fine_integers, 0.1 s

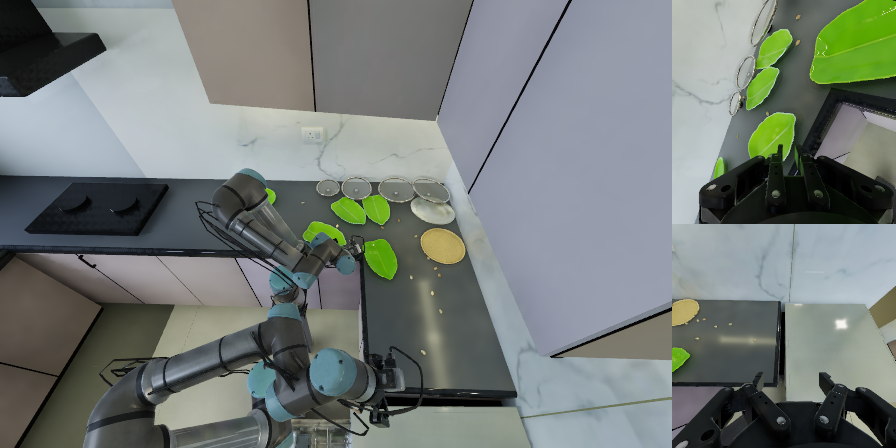R 376 -240 344, 47 1 -88, 2 -100 0, 88. L 227 394 80, -14 72 -68, 39 -59 -70, 23. Camera 246 -344 1153, -2 64 -77, 100 3 0
37612,-23950,34375,-30453,-313,-7576,8760,22711,39382,8044,-22569,-5408,-425,2270

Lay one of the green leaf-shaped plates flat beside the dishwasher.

37612,-23951,34377,-30453,-313,-7576,8760,22223,39917,7721,-22498,-4292,92,2268
